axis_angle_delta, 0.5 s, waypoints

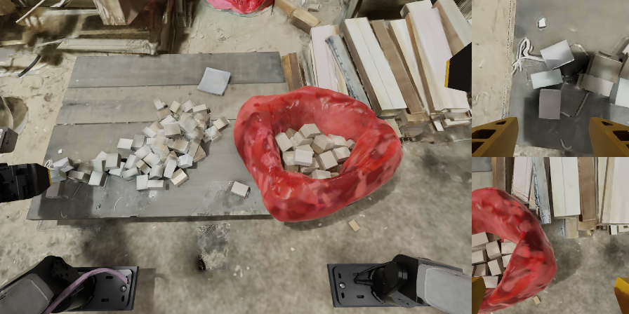R 276 -352 308, 49 1 -87, 1 -100 -1, 94. L 204 417 95, 41 6 -91, 13 -99 0, 51. Camera 52 0 548, 40 -1 -91, -1 -100 1

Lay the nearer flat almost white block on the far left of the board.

right position: 0.0 0.0 0.0
left position: -0.1 0.3 -2.1; rotation: 0.06 -0.59 -0.81 4.5; gripper: 5.0
